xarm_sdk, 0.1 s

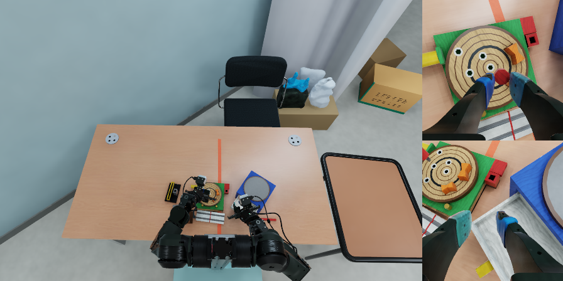R 250 -94 127, 69 35 -63, 36 -92 -12, 23. L 314 60 110, 47 -39 -79, -34 -91 25, 14. Camera -84 30 1320, 51 1 -86, 1 -100 0
right.set_servo_cartesian([249.8, -93.8, 127.3, -169.0, -50.3, 12.9])
right.set_gripper_position(215)
left.set_servo_cartesian([314.2, 59.6, 110.5, 162.6, -33.7, -10.5])
left.set_gripper_position(127)

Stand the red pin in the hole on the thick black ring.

right.set_servo_cartesian([238.3, -107.9, 126.1, -168.4, -41.7, -1.7])
right.set_gripper_position(214)
left.set_servo_cartesian([324.1, 78.5, 92.7, 176.3, -31.3, -27.2])
left.set_gripper_position(0)
